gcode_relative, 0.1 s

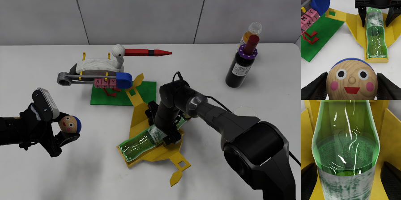R 319 -41 42, -10 16 -98, -85 -53 0, 75. L 268 192 212, 35 -57 -74, -85 -53 1, 55. Camera -1 -13 879, 46 0 -89, 0 -100 0

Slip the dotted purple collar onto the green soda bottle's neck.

T1 G91 G1 X5.7 Y-9.0 Z13.6 A0.1 B-2.8 C1.4 S76.4
T2 G91 G1 X0.0 Y0.0 Z0.0 A0.0 B0.0 C0.0 S43.7
